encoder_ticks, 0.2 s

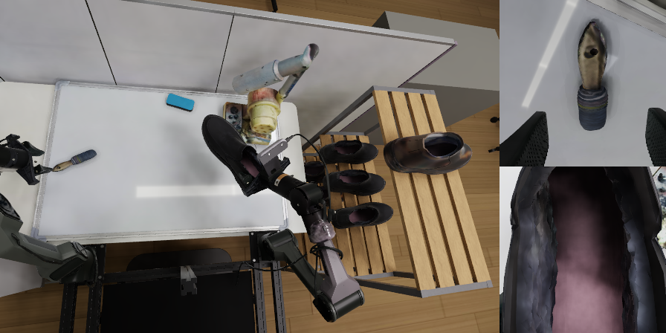R joints 17 49 -51 12 56 -22, 220 -207 305, 54 35 -76, 56 -83 2, 75. L joints 36 105 -64 -26 59 -68, 309 424 105, 18 -34 -92, 89 45 1, 55. Camera 2 7 1057, 27 -25 -93, -9 -97 24
2244,2606,1466,2186,2688,1795,75,2453,3239,1321,1756,2714,1280,55

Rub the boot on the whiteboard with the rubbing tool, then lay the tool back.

2102,2530,1475,2163,2726,1832,35,2453,3239,1321,1756,2714,1280,55
